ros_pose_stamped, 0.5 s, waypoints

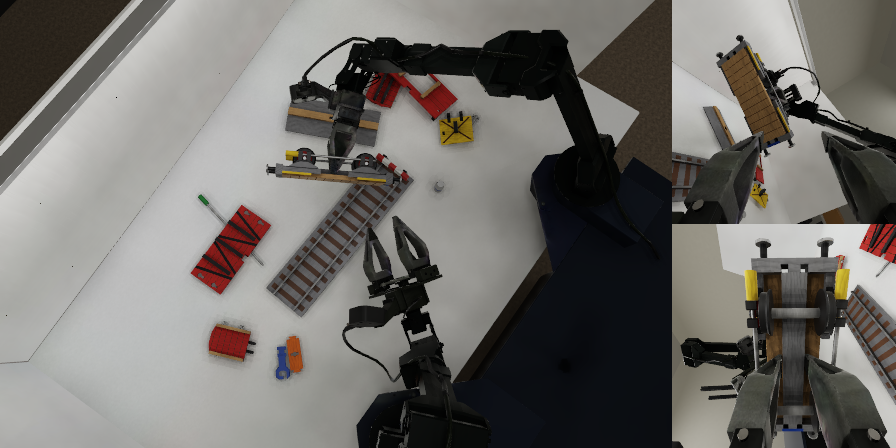R 377 -11 230, -37 91 -19, 19 -12 -97, 24. L 236 37 268, 82 -56 11, -37 -37 85, 68. Camera 177 251 1280, 13 -17 -98, -80 -60 0
right_pose: {position: {x: 0.3771, y: -0.0111, z: 0.2300}, orientation: {x: -0.745, y: -0.194, z: 0.081, w: 0.633}}
right_gripper: {position: 0.0238}
left_pose: {position: {x: 0.2361, y: 0.0368, z: 0.2683}, orientation: {x: 0.651, y: 0.140, z: 0.512, w: 0.542}}
left_gripper: {position: 0.0681}

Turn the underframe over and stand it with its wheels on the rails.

right_pose: {position: {x: 0.3314, y: -0.0119, z: 0.1982}, orientation: {x: -0.675, y: -0.122, z: 0.040, w: 0.726}}
right_gripper: {position: 0.0000}
left_pose: {position: {x: 0.2515, y: 0.0210, z: 0.2361}, orientation: {x: 0.587, y: 0.295, z: 0.522, w: 0.544}}
left_gripper: {position: 0.0686}
